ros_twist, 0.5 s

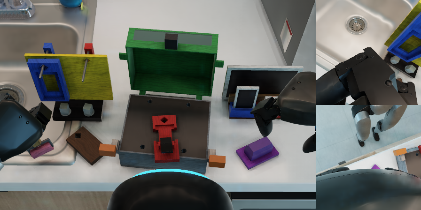R 269 -180 150, -21 19 -96, 34 94 11, 53, tips -43 49 123, -42 111 117, -61 44 48. L 327 272 98, 56 19 -80, 51 -85 16, 15, tips 37 78 120, 38 98 115, 60 45 48. Camera -114 -2 757, 59 3 -81, 4 -100 -2

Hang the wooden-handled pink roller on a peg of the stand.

right_twist: {linear: {x: -0.010, y: -0.024, z: 0.007}, angular: {x: 0.03, y: 0.03, z: -0.05}}
right_gripper: {position: 0.060}
right_thumb: {thumb_x: 0.000, thumb_y: 0.000, thumb_z: 0.000}
right_index: {index_x: 0.000, index_y: 0.000, index_z: 0.000}
right_middle: {middle_x: 0.000, middle_y: 0.000, middle_z: 0.000}
left_twist: {linear: {x: 0.007, y: -0.039, z: 0.039}, angular: {x: 0.42, y: -0.40, z: -0.39}}
left_gripper: {position: 0.000}
left_thumb: {thumb_x: 0.000, thumb_y: 0.000, thumb_z: 0.000}
left_index: {index_x: 0.000, index_y: 0.000, index_z: 0.000}
left_middle: {middle_x: 0.000, middle_y: 0.000, middle_z: 0.000}
